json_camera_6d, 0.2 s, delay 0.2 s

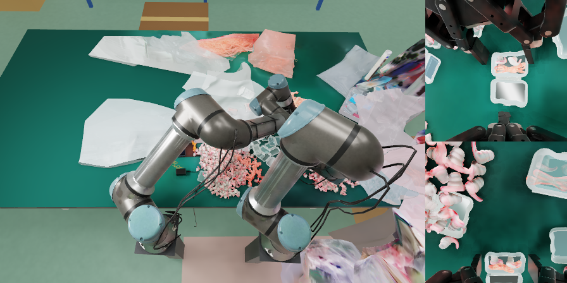R 412 -21 1237, 2 8 100, -100 -8 3, 63. L 416 -101 1273, 45 52 73, -89 18 42, 0. Camera 1078, 2 -49 -87
{"right": {"position": [0.412, -0.021, 1.237], "rotation": [-0.077, 0.994, -0.077, -0.997, -0.075, 0.030], "gripper": 0.063}, "left": {"position": [0.416, -0.101, 1.273], "rotation": [-0.083, 0.838, -0.540, -0.890, 0.181, 0.418], "gripper": 0.000}}

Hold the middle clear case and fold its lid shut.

{"right": {"position": [0.412, -0.018, 1.240], "rotation": [-0.079, 0.994, -0.078, -0.997, -0.077, 0.030], "gripper": 0.063}, "left": {"position": [0.416, -0.096, 1.278], "rotation": [-0.085, 0.838, -0.540, -0.891, 0.179, 0.418], "gripper": 0.000}}
